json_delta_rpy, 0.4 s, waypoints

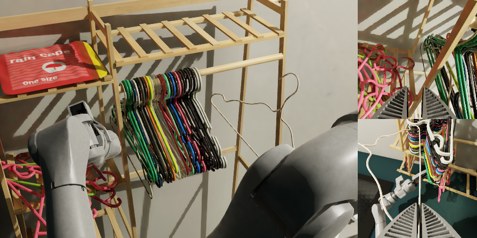R 252 -82 151, 70 71 9, 22 -10 -97, 5. L 616 190 155, 64 -43 -64, -33 -90 28, 26. Camera -220 573 824, 68 -50 -54, -59 -81 0

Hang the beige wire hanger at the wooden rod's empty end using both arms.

{"right": {"position": {"x": -0.1, "y": 0.0, "z": -0.2}, "grip": 0.00}, "left": {"position": {"x": 48.1, "y": 137.2, "z": -76.6}, "rotation": {"roll": 7.2, "pitch": 8.4, "yaw": 16.2}, "grip": 0.23}}
